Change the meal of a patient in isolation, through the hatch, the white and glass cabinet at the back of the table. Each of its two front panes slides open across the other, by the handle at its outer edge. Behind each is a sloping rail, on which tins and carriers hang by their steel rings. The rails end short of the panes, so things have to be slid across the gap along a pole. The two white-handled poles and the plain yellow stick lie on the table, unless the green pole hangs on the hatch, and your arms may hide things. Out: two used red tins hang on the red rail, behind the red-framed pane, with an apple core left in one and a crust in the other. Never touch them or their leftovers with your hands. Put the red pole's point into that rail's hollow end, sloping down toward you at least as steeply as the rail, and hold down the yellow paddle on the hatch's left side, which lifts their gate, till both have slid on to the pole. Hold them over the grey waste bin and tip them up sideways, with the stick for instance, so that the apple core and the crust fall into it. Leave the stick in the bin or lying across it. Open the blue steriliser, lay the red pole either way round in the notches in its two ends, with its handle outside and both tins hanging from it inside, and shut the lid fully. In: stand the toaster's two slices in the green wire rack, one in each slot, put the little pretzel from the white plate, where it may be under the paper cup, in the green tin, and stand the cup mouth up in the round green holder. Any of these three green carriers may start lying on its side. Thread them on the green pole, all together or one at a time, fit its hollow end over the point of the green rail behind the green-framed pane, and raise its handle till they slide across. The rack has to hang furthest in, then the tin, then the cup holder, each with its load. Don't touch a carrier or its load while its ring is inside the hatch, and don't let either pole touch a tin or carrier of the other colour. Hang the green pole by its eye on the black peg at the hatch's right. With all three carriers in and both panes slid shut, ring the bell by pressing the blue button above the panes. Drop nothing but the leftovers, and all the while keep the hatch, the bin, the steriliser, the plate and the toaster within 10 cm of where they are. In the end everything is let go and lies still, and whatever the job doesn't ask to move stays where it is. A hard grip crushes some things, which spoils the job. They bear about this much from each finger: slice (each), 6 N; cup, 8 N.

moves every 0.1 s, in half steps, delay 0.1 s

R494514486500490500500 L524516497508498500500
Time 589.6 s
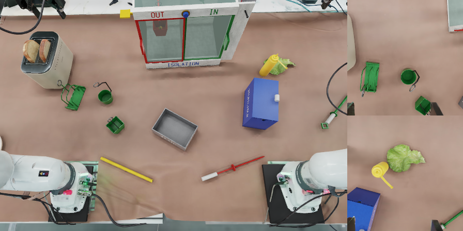C571 R647646403503600495600498509084e644592288 L394645392508599492600492495083e382592280

R487528472500482500500 L550532493514498502500
R481540459502472502500 L574546486522496503500
R481530459502476502500 L567536476518496502500
R479528449504474502500 L567536464520494503500
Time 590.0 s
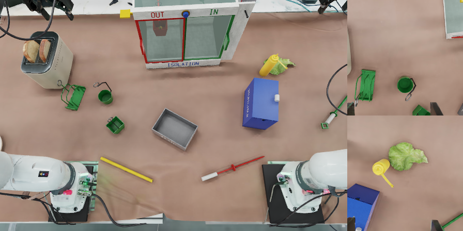C571 R646650403503600493599498515084e644592288 L399649394508600497600492495083e382592279

R478526443506472502500 L563534464522494505500
R476532437506468502500 L567540466526494505500
R478526443506474502500 L553532467522494505500
R478528443506474502500 L553536467522494505500
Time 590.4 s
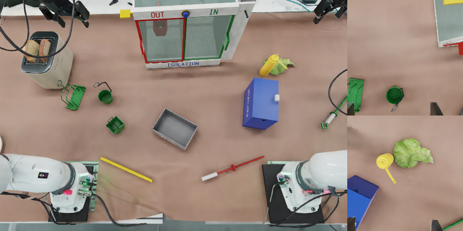C571 R644655398503600494596499528084e643590282 L411655392508599507600493496083e383590270

R478530443506472504500 L553536471524494507500
R476534441504468504500 L561542474528494507500
R477526449504476504500 L549532473522494507500
R475528447506474504500 L551534471522494507500
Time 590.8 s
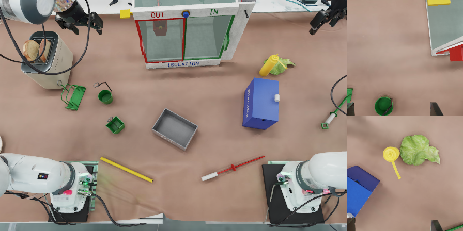C571 R641662391504600494591499542084e642589275 L422663390507598518600493498083e384590263

R473528447506472506500 L551532475524494507500
R472534441506468506500 L561536478528494507500
R475524449506476506500 L547528477522496507500
R475526447506476506500 L551530475522496507460
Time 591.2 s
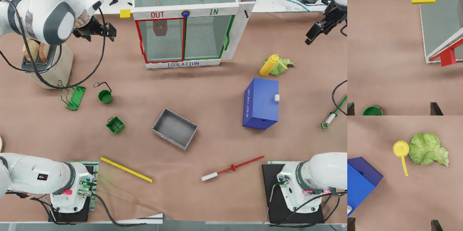C571 R638667385504600494584499554084e642589269 L432670388505596528600495500083e385590259

R473526445506472506500 L553530477524494507460
R472532441506468506500 L561534480528494507460
R475524449506476506500 L549526479524494505469
R475526449506476506500 L551528479524496505484
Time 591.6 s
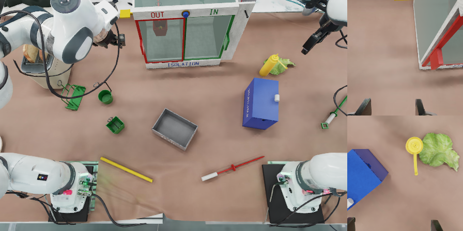C571 R636673380504600495576500564084e642588264 L442676386502593538600497501046e387590257

R475526447506472506500 L552530483524494505493
R472532443506468506500 L560534484528494505500
R475524451506476506500 L548528489522496505500
R475524449508476506472 L552534491522496503500
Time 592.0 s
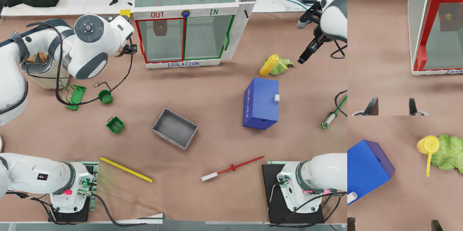C571 R633678374504600495567501574084e642589259 L452681382500588548600499503035e389590256

R475524449508472506472 L556536498522496503500
R474530443508468508472 L568544500524494503500
R477522451506476508487 L558538500518496500500
R474530443506472508500 L538524503512498498500
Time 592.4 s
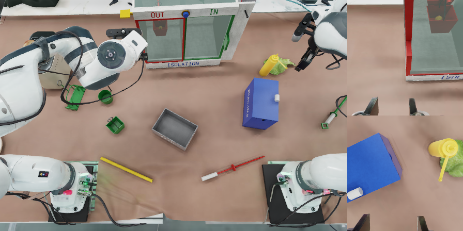C571 R630684368504600496557501582056e642589254 L460687380496582557600501505035e393591258

R472536437506464508500 L518506510506500498500
R474530443506468508500 L504494516
R472534439508468508500 L502490516
R474532441508468508500 L504490514
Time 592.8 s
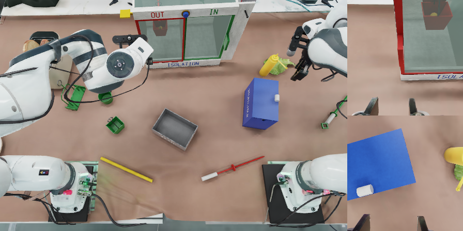C571 R627690362504600496544502590055e643590250 L463690379496581559600500506035e394591260

R474530443508468508500 L506490512
R479518455506476508500 L506492510
R481514461506480508500 L506496506
R483510466506482508500 L506500502
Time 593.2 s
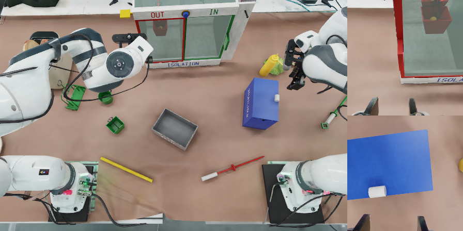C571 R624696355504600497531502595055e644590245 L463689381496580560600500506035e394591260

R485510468506484508500 L504502500
R485508470506486508500
R485504474508486508500
R485502476508488508500
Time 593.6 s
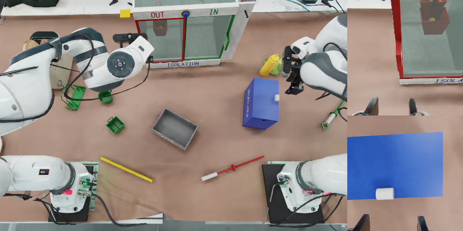C571 R623699352503600497524503597055e645591244 L464689381497579561600500506035e394591260

R487500476506488508500
R487500476506488508500
R489498478506490508500
R488494484506494508500
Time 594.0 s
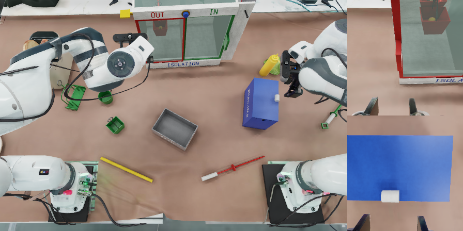C571 R622702350503600497518502598055e646591242 L464689381497580560600500506035e394591261

R490492486506496506500
R490488490506498506500
R492488492506498506500
R492488492506498506500
R492488492506498506500
R494490492506498506500
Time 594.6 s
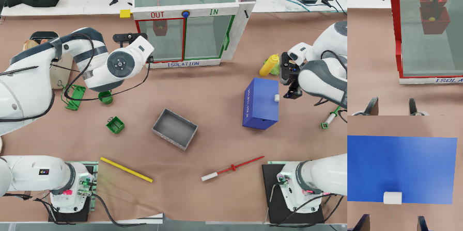C571 R621702349502600498517502599055e646592241 L464689381497580560600500506035e394591261

R496492492504498504500
R498496494
hold
hold
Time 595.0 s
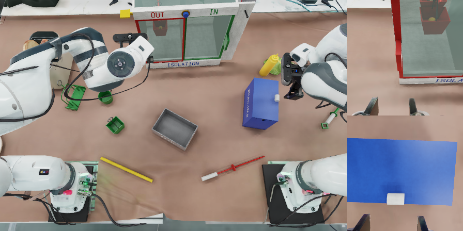C571 R621700348500600500516500599055e647593237 L464689381497580560600500506035e394591261

R500502504
R500502504
R500502504
R500502504
R500502504
R500502504
R500502504
R500502504
R492532504 L497508524
R484560504 L497516550
R480578501 L498522564
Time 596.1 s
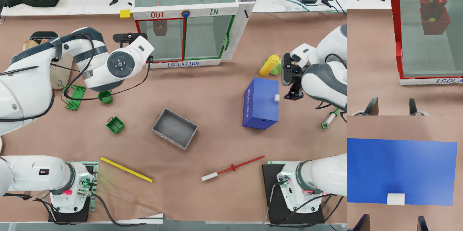C571 R620701348500600501516499599055e648593238 L463689382496579561600501506035e394591262

R482582498 L504534580
R488574498 L510544590494498496500
R490554498 L514540578494498496500
R492538498 L516546580494498496500
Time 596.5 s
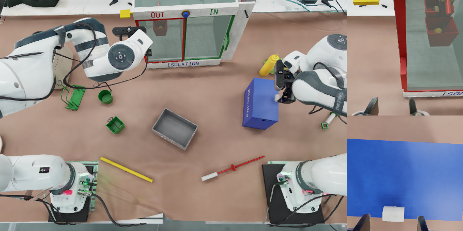C571 R619712348500600500515500599055e646591244 L461691392495578562600501506035e393591272

R494526498 L514546582
R494520498 L512550572
R494518496 L508552562
R494514496 L507546542
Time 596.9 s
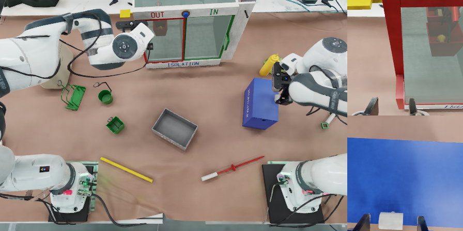C571 R619716349500600499515501599055e645590248 L462697403495579562600501507035e392594286

R494512496 L507536526
R494508496 L510522514
R494506496 L508514510
R494506496502504500460 L508508506
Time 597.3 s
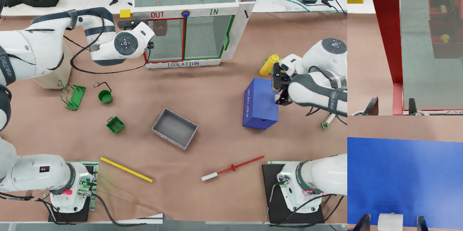C571 R619716349500600499515501599055e645590248 L462702407496580560600500507035e391597293

R494506496502504500460 L506506504
R496506496500504500460 L506508502
R498504496500504498461 L506508500
R498500500500502498472 L506508500
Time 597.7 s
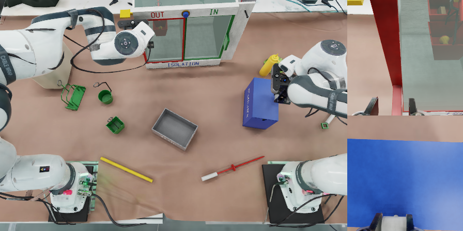C571 R618717348499600500515501599028e645590248 L462702408496579561600500507035e391597294

R498500500500502498472 L506508500
R498500500500502498472 L506508500
L506506502
L504504502
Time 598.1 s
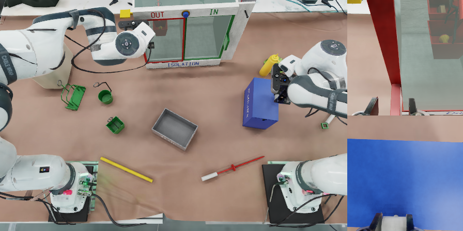C571 R618717348500600500515501599028e645590248 L462702408496579561600500507035e391597294

hold
hold
L498498500500500500464
L498498500500500500464
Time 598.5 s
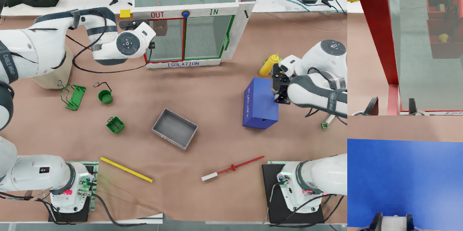C571 R618717348500600500515501599028e645590248 L463703408496580560600500507035e391598295

L498498498500500500466
L498498498500500500482
L498498498500500500489
L498498498500500500489
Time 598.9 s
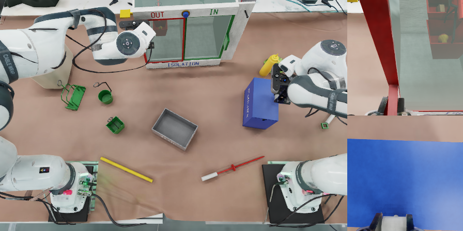C571 R618717348500600499515501599028e645590248 L463703408496580560600500507011e391598295

L498498498500500500489
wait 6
R488472504
R476444505500502494490
R460420507500502492490 L526498501
R446402511500500490490 L556498502
R434398512502500490490 L584498504
R428404512502500490490 L612498507
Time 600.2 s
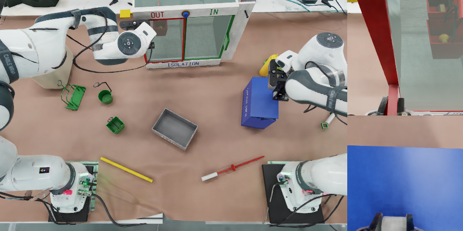C571 R613710349502600498516502599028e644590247 L463703408495580560600501508010e392598296

R420420512502500490490 L630498508
R414436512500500488490 L636498510
R412460514498500488490 L636498510
R412478516496502486490 L634498510
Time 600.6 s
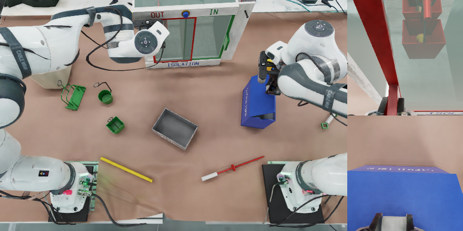C571 R600699351505600500516499599028e643590248 L476703409494580560600502508010e396602302

R419496518494502486490 L632498510
R427508518494502486490 L632498512
R450516515494502486490 L618498509
R466518509494502486490 L604498509
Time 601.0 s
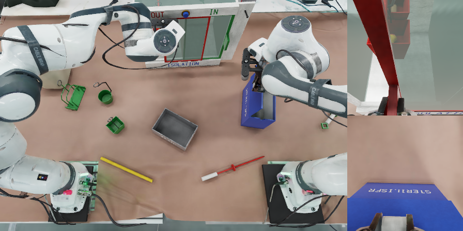C571 R586698353507600500515499599028e639589255 L491703410494580560600502508010e402608308

R484514506496502486490 L588498508
R494512502496502486490 L576498508
R504508500496502486490 L564498508
R508508500498502488490 L554498507
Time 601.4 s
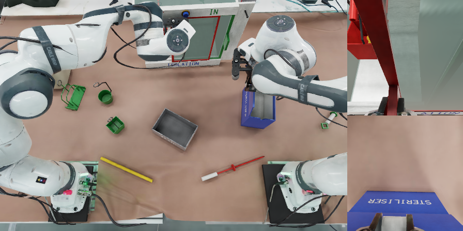C571 R580700354508600499515500599028e637589261 L499703410494580560600502508010e407612311

R512506500498502488490 L546498507
R514504498498502488490 L542500507
R516504498498502488522 L538500507
R516502498498502488522 L534500507
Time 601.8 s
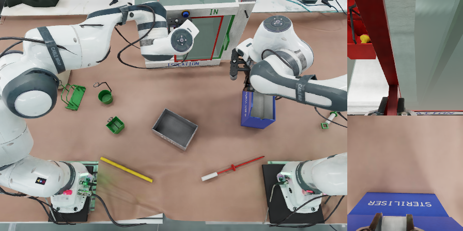C571 R579701354509600499515500599028e636589262 L502703411494580560600502508010e408614312

R518502498498502488522 L530500505
R518500500498502490515 L528500505
R514496508500500492500 L528500505
R510492510 L526500505
